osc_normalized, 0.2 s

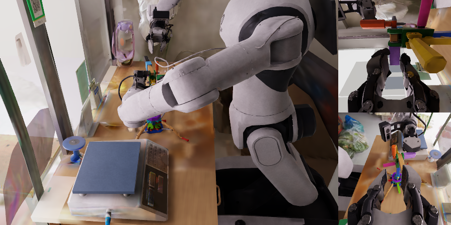R 376 -117 340, -7 94 -33, 100 8 4, 29. L 425 -3 279, 3 -100 -1, 2 1 -100, 19. Camera 245 1013 825, 6 -81 -58, -100 -7 0

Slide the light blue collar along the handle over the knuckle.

[0.032, -0.067, 0.022, -0.222, -0.033, 0.038, 0.43, 0.000, 0.000, 0.000, 0.000, 0.000, 0.000, 0.93]
